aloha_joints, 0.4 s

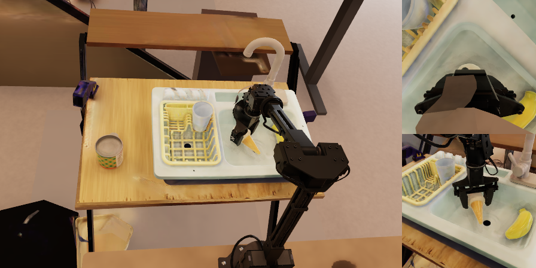R joints 2 7 17 0 64 -43, 315 12 36, 1 0 -100, 70 -72 1, 41. Camera -219 237 752, 59 -13 -80, -3 -99 14
[0.041, 0.115, 0.298, 0.003, 1.112, -0.746, 0.78]

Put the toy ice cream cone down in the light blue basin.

[0.035, 0.134, 0.316, 0.010, 1.075, -0.756, 0.00]
